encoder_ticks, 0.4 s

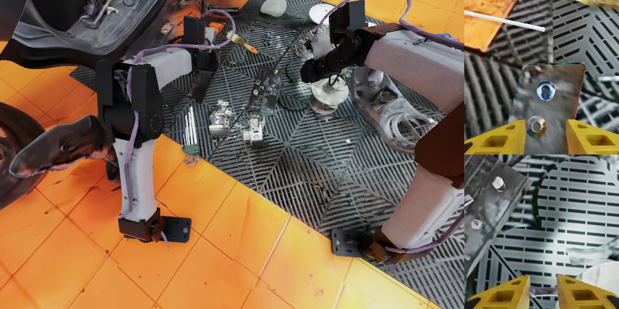R joints 16 129 108 -39 -1 -7, 535 -151 93, 48 16 -86, 38 -92 4, 19. L joints -9 141 110 -13 -1 -1, 631 212 50, 72 -10 -69, -14 -99 0, 30. Camera 75 68 565, 30 5 -95, 7 -100 -3
2230,3519,3281,1605,2031,1972,19,1946,3653,3301,1904,2038,2040,30

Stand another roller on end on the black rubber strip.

2115,3517,3398,1468,1909,1802,0,1880,3572,3232,1898,1994,1989,33
